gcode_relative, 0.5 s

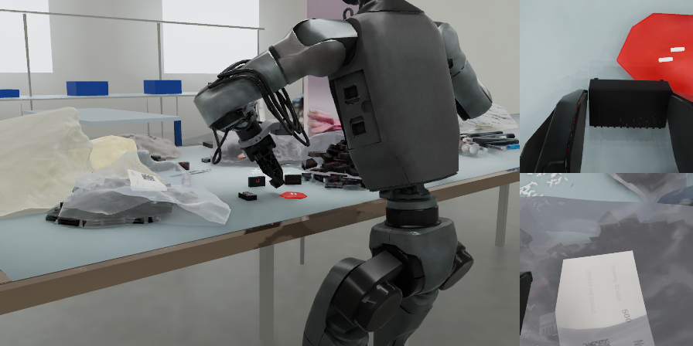R 243 -272 184, 73 33 -60, 40 -92 -2, 82. L 215 57 34, -17 -48 -86, -93 36 -1, 37. Camera -640 752 242, 78 -60 -18, -61 -79 0

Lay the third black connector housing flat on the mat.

T1 G91 G1 X0.0 Y0.0 Z0.0 A0.0 B0.0 C0.0 S81.8
T2 G91 G1 X19.3 Y13.2 Z-3.6 A9.1 B-3.2 C-2.1 S26.9
